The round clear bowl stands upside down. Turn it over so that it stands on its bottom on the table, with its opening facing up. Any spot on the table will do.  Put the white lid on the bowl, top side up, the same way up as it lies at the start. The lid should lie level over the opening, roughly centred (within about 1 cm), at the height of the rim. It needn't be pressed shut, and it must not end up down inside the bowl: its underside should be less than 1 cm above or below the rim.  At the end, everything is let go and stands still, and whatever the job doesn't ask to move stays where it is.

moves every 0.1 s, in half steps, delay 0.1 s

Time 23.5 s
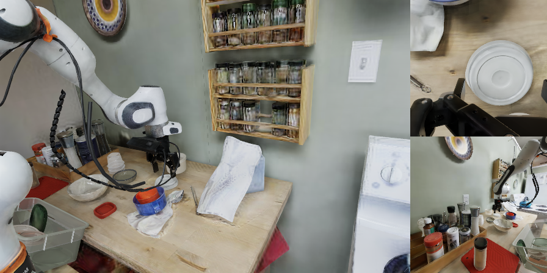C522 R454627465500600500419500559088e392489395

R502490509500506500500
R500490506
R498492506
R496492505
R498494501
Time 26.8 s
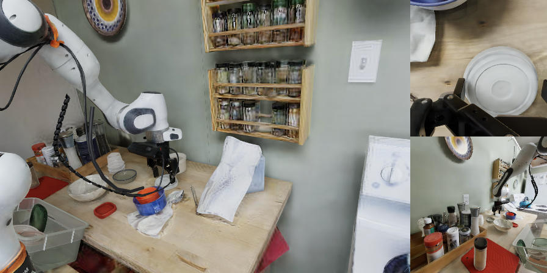C522 R452633464499600498421500561088e393491398

R510516509
R512514510
R510514509
R510512507
R507510504
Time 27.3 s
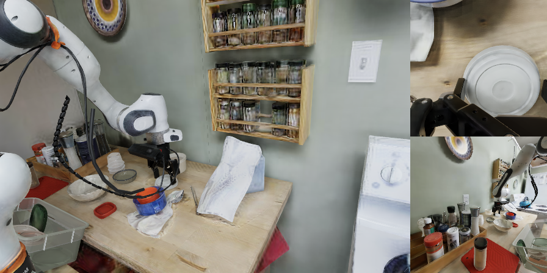C522 R453634464500600500421500561088e393492399

R505506504
R501500504
R500498506
R500496506
R499496504
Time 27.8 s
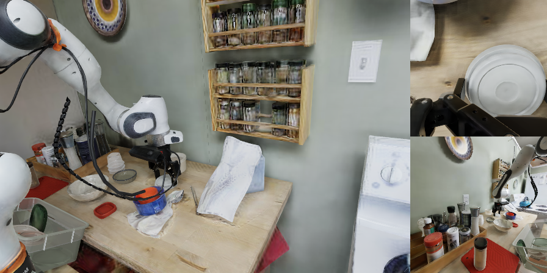C522 R454635465501600500421500561088e393493399

hold
hold
hold
hold
R498498499500500500460
R498498499500500500460
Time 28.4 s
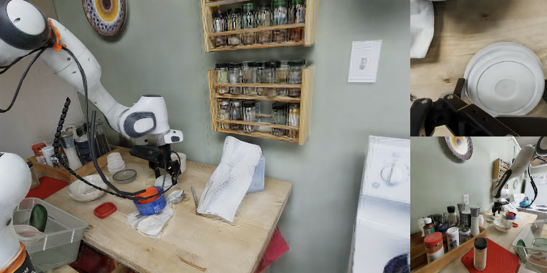C522 R454635465501600500421500561086e393493399

R498498499500500500460
R498496499500500500460
R499496498500500500460
R499496498500502500460
R499484496
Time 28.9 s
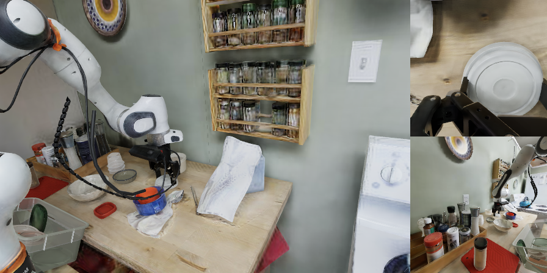C522 R454635465501600500420500560077e393492399

R499470496
R499428496
R495390495499506502490
R502354513499514502490
R508334531499520502490
R525368574499524502490
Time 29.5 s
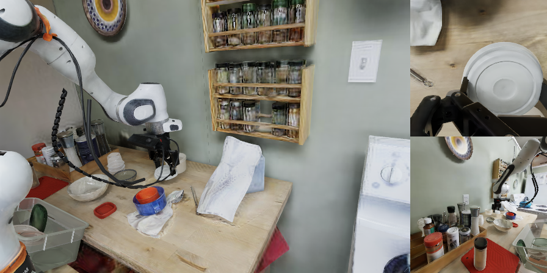C522 R455618468501600501423500564077e392489395

R542410608499526502490
R554458617496524499490
R560494619495524496490
R552518596493518496490
R541526574492514498490
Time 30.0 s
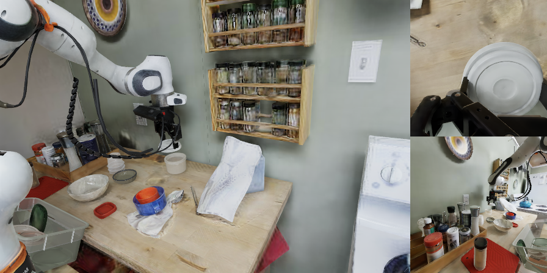C522 R461604486500600503432497573077e393491396

R528522548492510498490
R521514529494506498490
R515506515498506499490e520516512
R510504507e520506504
R510502503
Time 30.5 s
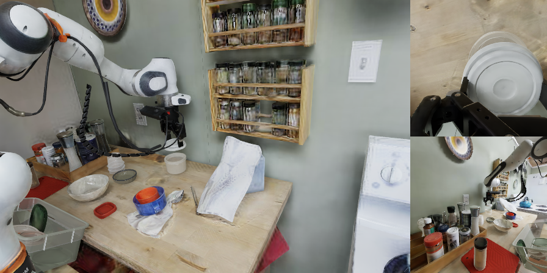C522 R463607492501600501434500575077e394497404

R510500501
R509498498
R505500497
hold
hold
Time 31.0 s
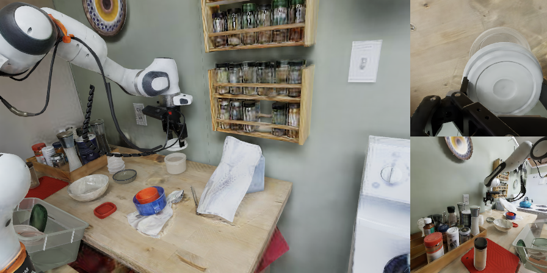C522 R465607493501600501435500576077e395497404

hold
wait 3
R494510498
R490522499
R484542498
R483560495
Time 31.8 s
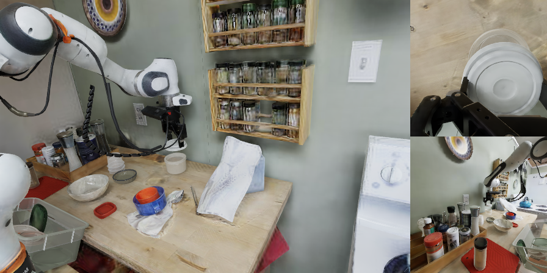C522 R463608492500600500435500576077e395498404

R489562495
R495558496
R498544499
R499534502
R501522504
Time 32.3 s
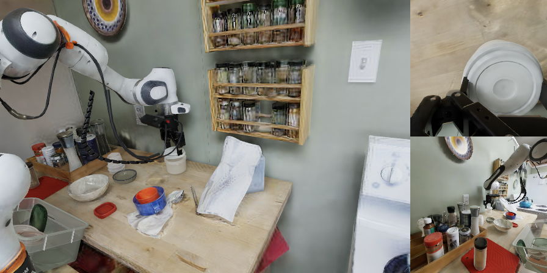C522 R461616491501600498435502576077e395500406

R501516504
R501512504
R501510504
R501510504
R501510504
R499510502
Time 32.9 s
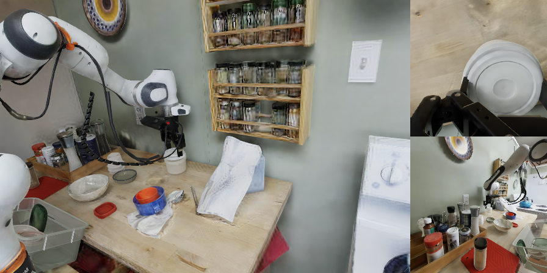C522 R462617491501600499436501577077e395500406

R500508500
R498504499
hold
hold
hold
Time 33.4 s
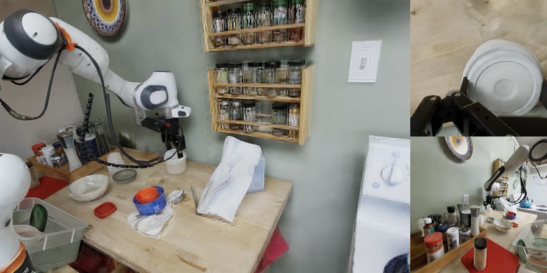C522 R462618491501600501436500577077e395500406

hold
R499498502498498499514
R500496500498500499511
R502496501498500499511
R502494499498500499506
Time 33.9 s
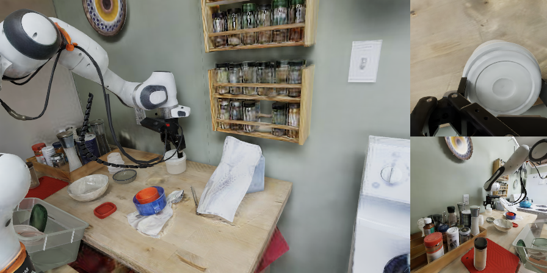C522 R461618491501600501435500576088e395500406

R502486499
R502476499
R502446499
R501420498
R499402496
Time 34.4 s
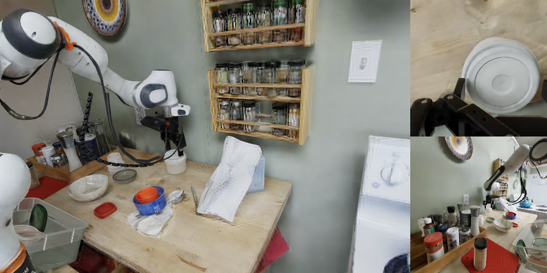C522 R462615492501600502435500576088e394499405

R498394491
R497412489
R498434487496504501500
R498462487494504500500
R500480485494504500500
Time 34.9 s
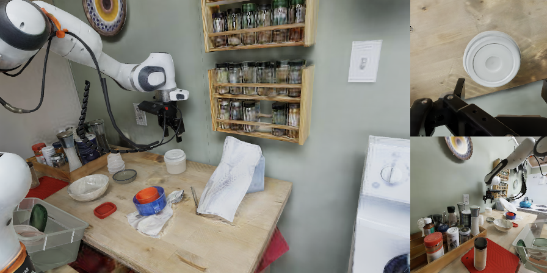C522 R461600493500600503434497575088e394494401

R501490488492504498500
R501492488492504498500
R501492488492504498500
R501492490492504498500
R502492492
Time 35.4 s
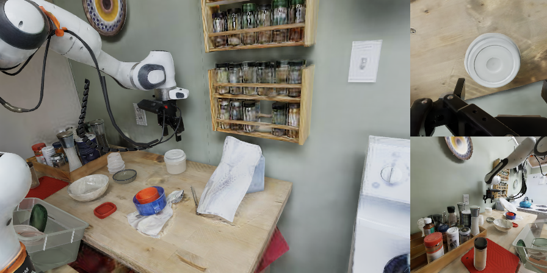C522 R461600492500600501435499576088e394494400

R501492496
R502496499
hold
hold
hold
